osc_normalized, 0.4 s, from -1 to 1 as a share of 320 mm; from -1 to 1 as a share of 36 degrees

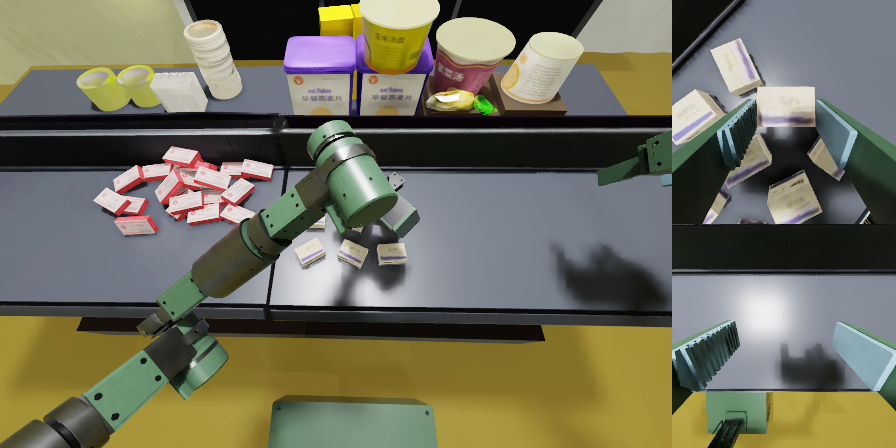R 624 -407 191, 37 0 -93, -1 -100 0, 86. L 638 -53 58, 26 -35 -90, -75 -66 4, 52. Base. Head 14 41. Camera 365 34 520, 46 3 -89, 2 -100 -2

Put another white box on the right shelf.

[0.000, 0.000, 0.000, 0.000, 0.000, 0.000, -1.00, -0.003, -0.004, -0.024, -0.004, 0.002, -0.001, -0.06, 0.000, 0.000, 0.000, 0.000, 0.000]
